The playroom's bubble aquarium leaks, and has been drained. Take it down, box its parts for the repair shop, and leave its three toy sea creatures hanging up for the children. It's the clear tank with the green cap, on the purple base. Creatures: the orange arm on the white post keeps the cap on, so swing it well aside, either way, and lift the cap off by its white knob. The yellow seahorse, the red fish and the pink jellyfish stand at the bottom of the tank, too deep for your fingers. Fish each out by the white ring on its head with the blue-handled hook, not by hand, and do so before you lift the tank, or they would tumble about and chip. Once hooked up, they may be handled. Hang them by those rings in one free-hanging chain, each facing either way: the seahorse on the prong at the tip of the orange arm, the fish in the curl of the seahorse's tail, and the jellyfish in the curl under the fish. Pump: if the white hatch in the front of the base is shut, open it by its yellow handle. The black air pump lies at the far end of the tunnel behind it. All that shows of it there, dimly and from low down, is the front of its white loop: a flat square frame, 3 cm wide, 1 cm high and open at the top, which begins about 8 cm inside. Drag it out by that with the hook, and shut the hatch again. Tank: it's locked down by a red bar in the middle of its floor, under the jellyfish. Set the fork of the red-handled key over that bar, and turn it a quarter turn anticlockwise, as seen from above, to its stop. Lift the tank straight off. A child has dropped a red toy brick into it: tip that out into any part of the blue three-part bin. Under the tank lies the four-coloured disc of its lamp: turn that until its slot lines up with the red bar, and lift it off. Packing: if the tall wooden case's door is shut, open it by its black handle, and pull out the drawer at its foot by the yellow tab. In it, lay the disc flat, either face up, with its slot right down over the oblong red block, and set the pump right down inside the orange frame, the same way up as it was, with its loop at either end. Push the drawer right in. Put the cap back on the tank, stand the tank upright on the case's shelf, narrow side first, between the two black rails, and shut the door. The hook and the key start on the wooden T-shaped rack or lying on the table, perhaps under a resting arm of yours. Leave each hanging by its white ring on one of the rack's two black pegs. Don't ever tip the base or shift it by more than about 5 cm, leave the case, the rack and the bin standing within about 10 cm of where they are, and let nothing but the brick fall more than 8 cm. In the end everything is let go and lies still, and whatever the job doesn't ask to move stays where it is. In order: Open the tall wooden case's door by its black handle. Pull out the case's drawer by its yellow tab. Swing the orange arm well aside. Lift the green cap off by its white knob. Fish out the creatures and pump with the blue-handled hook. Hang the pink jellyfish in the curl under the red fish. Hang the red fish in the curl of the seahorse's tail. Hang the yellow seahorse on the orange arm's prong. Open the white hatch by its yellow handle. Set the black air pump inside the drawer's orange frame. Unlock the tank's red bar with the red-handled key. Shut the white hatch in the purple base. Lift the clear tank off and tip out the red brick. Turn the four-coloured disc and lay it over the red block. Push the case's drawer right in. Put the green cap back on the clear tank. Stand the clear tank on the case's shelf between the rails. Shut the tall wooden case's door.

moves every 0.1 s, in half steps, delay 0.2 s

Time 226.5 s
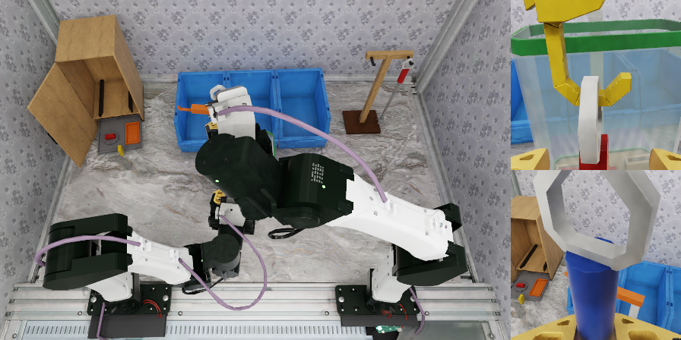C561 R485618341468526591594499533016 L488687342510501600599503490051

hold
hold
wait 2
L492506473500496504500
L482512446500494509500
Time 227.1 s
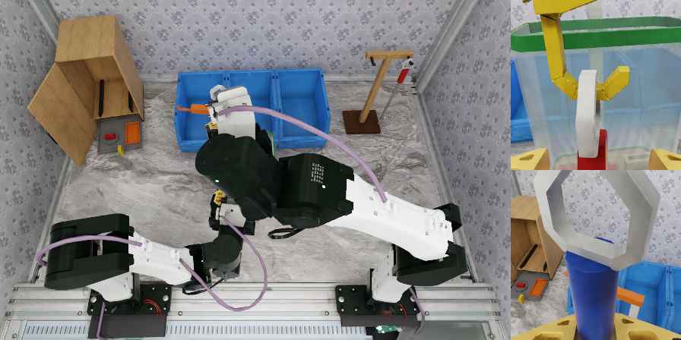C561 R485618341468526591594499533016 L488688342509502600599503491051

L482512451500496509500
L485508453498510512500
L496496454498524515500
R490496497499494502490 L499486465497540514500
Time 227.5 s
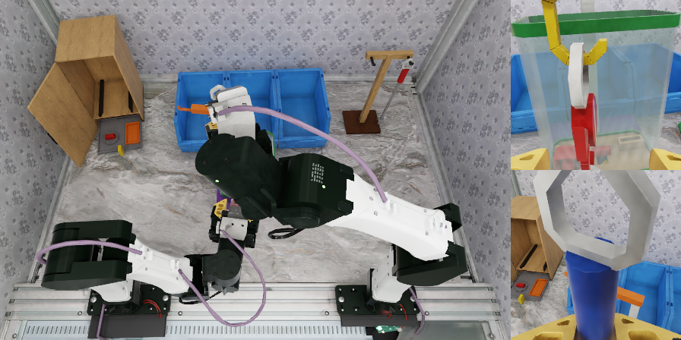C561 R485618341468526591594499533016 L488689334511502599599505489051

R482492495501490503490 L502484485496548516500
R479492493501476503490 L501484498495554518500
R474494492500464504490 L505484496495560520500
R484494491498456503490 L506482494495564518500
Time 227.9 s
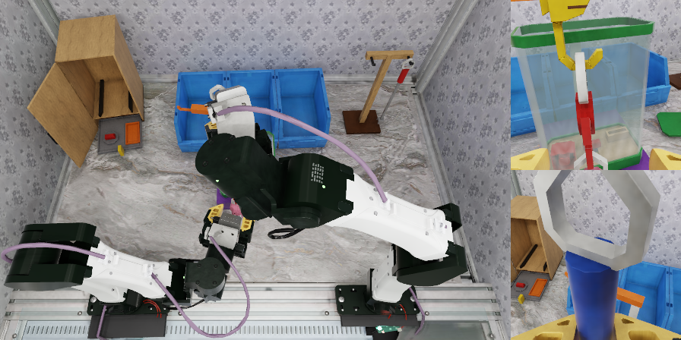C561 R484618341467526591594498534016 L487685329527503596596505473051

R499474490500452509490 L507482488495568518500
R509458491501456514490 L503472490499562513500
R510456487503458515490 L501466489501556510500
R503462486504462514490 L501460489502548508500
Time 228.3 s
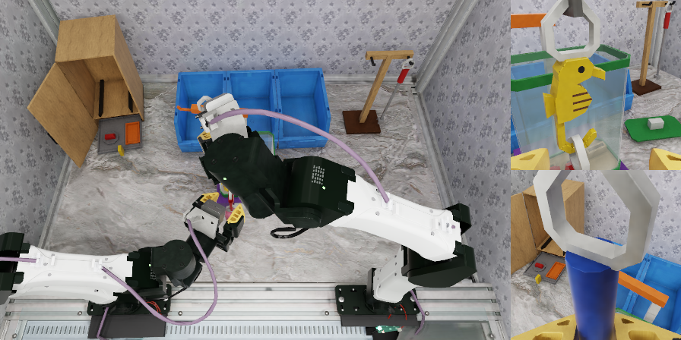C561 R481623340453530583586494551016 L484676331550502587587499450051

R498470487503468511490 L507464488502540508500
R498472487503466511490 L502456492503530502500
R500470488502464513490 L496456495505522498500
R505466487504466514490 L491458500505516498500
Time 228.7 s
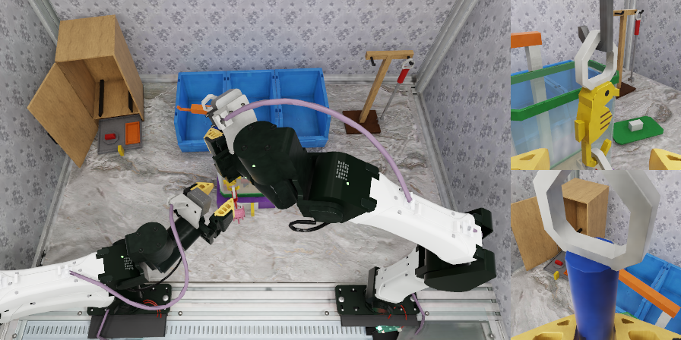C561 R481623339440530574577494564016 L481670332565502576576499435051

R507458483505460516490 L495468497505512498500
R506456481505454516490 L501478494505508498500
R507458479505450516490 L502480492505508498500
R505456475505448516490 L499478493506506497500
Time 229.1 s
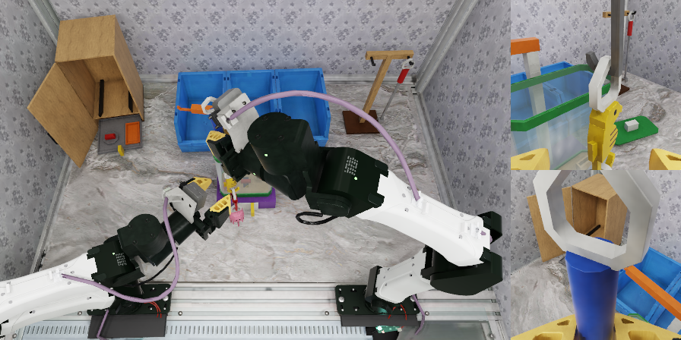C561 R481624339432532566568495573016 L480669333567503575575499433051

R502458469506444515490 L496476495506504497500
R502458467506442515490 L498478495506506497500
R504458468506442515490 L498478495506506497500
R506458464506442515490 L498478495506506497500
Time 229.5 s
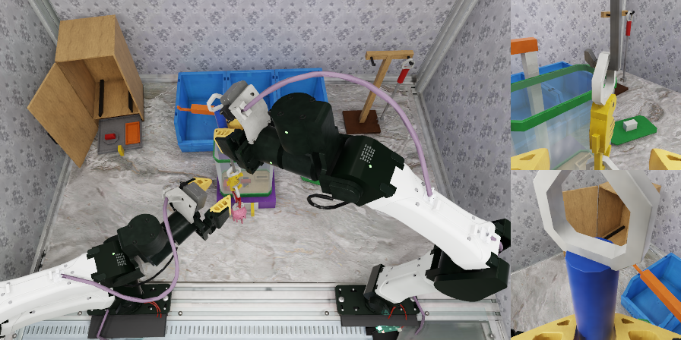C561 R483624340421532552554496584016 L480669333567503574574499433051

R508458465507448513490 L498478495506504497500
R508458470507454513490 L498478495506504497500
R507458472505462512490 L497478496506504497500
R507460479503470511490 L495476497506502497500
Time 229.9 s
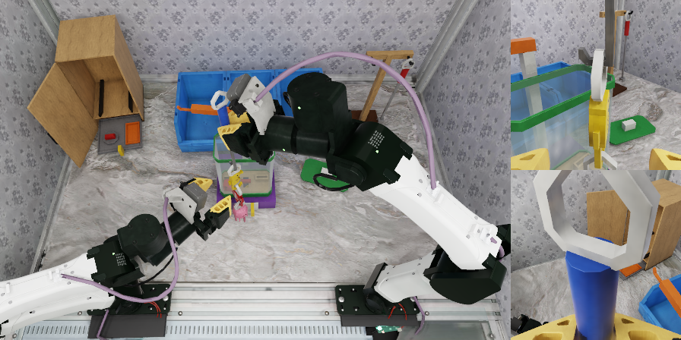C561 R484623340412531536537498593016 L480669333567503574574499433051

R506466485502476508490 L495476497506504497500
R505472487502480505490 L496476495506504497500
R505476487502486505490 L497478496506504497500
R504476484501490507490 L497478496506504497500
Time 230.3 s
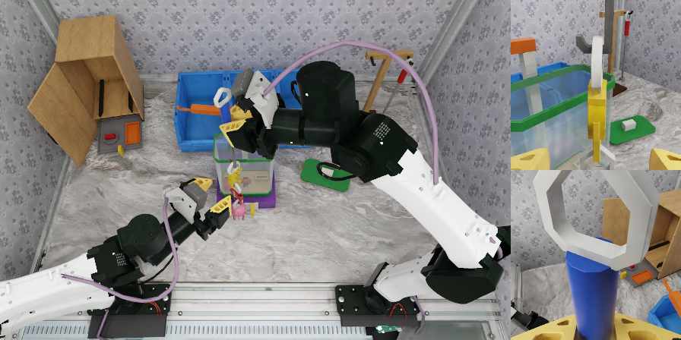C561 R484621340408529527528498596016 L480669333567503574574499433051

R506476485502492508490 L497478496506504497500
R506476485502492508490 L496476495506504497500
R506476485502492508490 L496476495506504497500
R506476485502492508490 L497476496506504497500
R506476485502492508490 L497478496506504497500
R506476485502492508490 L497478496506504497500
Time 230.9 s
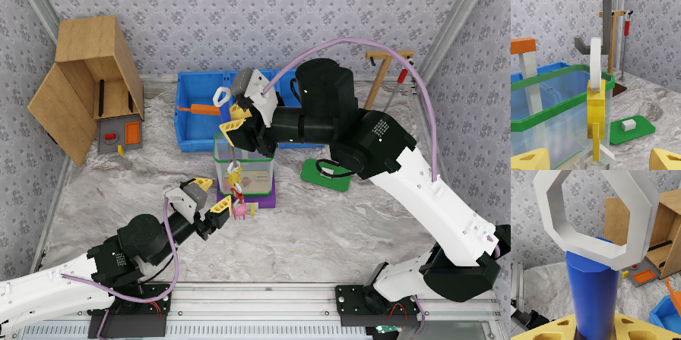C561 R484621340408530526527498596016 L480669333568503574574499432051

R507476488502494508490 L496476495506504497500
R507478492503498506490 L497476496506504497500
R507478495503498506490 L497476496506504497500
R507478495503500506490 L497478496506504497500
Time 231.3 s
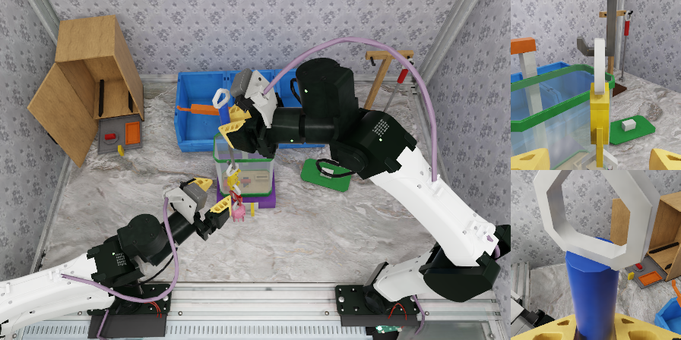C561 R484621339407529523524499597016 L480669333568503574574499432051

R507478495503500506490 L496476495506504497500
R507478495503500506490 L496476495506504497500
R507478495503500506490 L496476495506504497500
R507478495503500506490 L497478496506504497500
R507478495503500506490 L497478496506504497500
R507478495503500506490 L497478496506504497500
R507478495503500506490 L496476495506504497500
R507480495503500506490 L496476495506504497500
R506482497504500505490 L497480496505504498500
R503486499 L499482497505502498500
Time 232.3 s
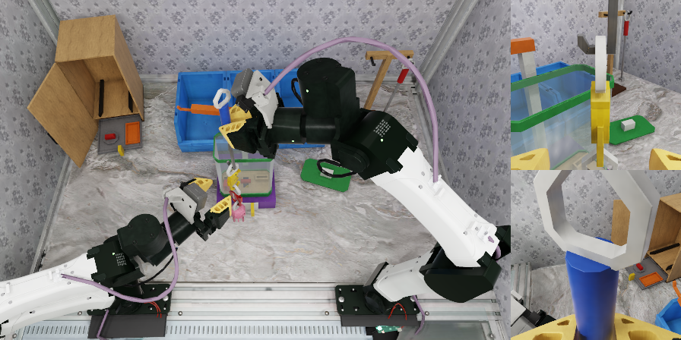C561 R484620338407528523523499597016 L480669332568503573573499432051

R501492503 L498482499505502498500
R498494503 L497482498505502498500
R498494503 L497480498505502498500
R498494503 L497482498505502498500
R498494503 L498482499505502498500
R499494502 L497482498505502498500
R498494503 L497482498505502498500
R498494503 L497482498505502498500
R499494502 L498482499
R498494503 L498482499505502498500
R498494503 L512466507509506491500
R498494503 L527452517512508486500
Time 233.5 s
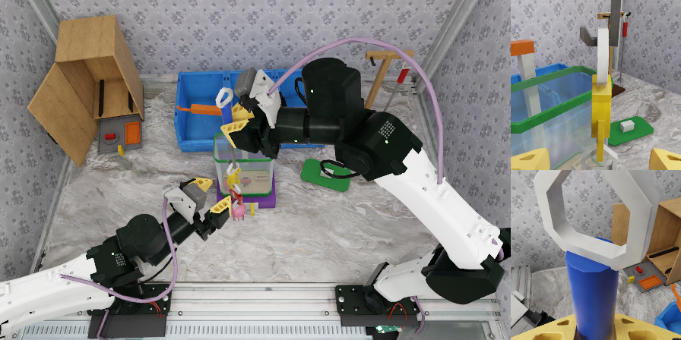C561 R485619338407528523523498597016 L480669332568503573573499432051

R499494502 L535446527513508485500
R499494502 L542448528512506486500
R498496503 L528446516513506485500
R498496503 L520450513512504486500
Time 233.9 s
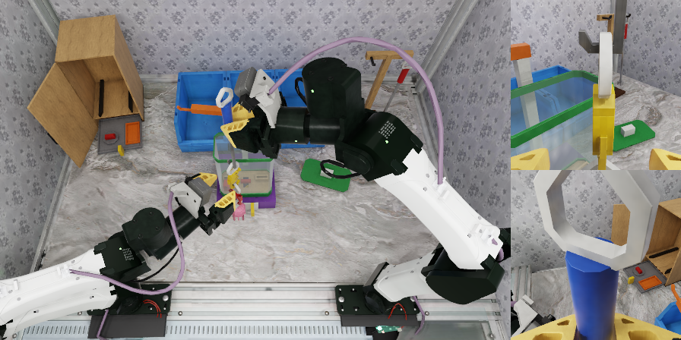C561 R485619338407527523523498597016 L483669336569502573573499431051

R498496503 L513456514510502487500
R498498503 L514462517508502491500
L514466515508502491500
L511468509507502492500
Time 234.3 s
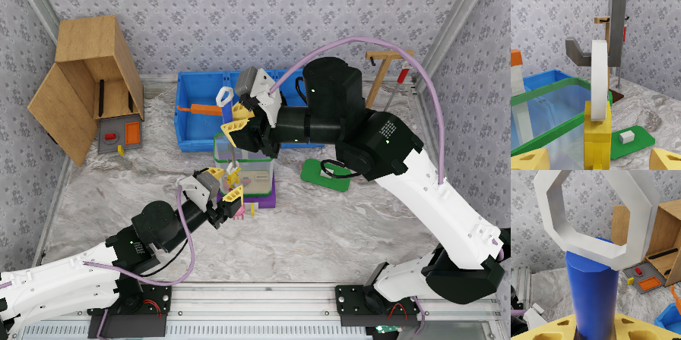C561 R485619338407527523524498597016 L487668339569501572572499431051

L505470503507502492500
L500470500507500492500
L498476499506500494500
L498480499506500494500
